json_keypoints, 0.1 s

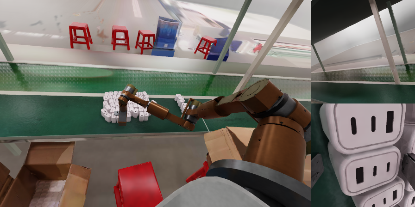R 730 -367 47, 37 -23 -90, 75 -50 44, 60. L 691 458 507, 97 0 24, 8 -94 -34, 84. Base. Head -40 45. Camera 150 -35 787, 52 -54 -66, -62 -77 15
{"right": {"points": [684.8, -339.3, 154.9, 699.7, -346.7, 29.4, 759.8, -386.6, 64.6]}, "left": {"points": [574.1, 457.6, 478.0, 694.9, 409.0, 489.1, 686.3, 506.4, 524.0]}, "base": [0.0, 0.0, 0.000], "head": [-0.698, 0.783]}

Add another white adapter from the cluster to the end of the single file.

{"right": {"points": [678.8, -335.3, 154.6, 692.7, -342.9, 29.2, 752.9, -382.2, 63.5]}, "left": {"points": [574.1, 457.4, 478.3, 695.0, 408.9, 489.3, 686.3, 506.3, 524.2]}}
